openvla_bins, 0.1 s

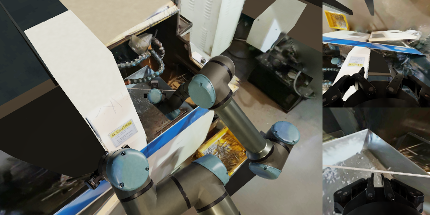R -40 -78 1497, -2 -7 100, 100 -3 2, 25. L -169 176 718, -36 20 91, -67 62 -41, 87. Camera 1264, 0 -53 -85

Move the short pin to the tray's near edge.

128 128 130 128 128 128 71 128 128 128 128 128 128 254
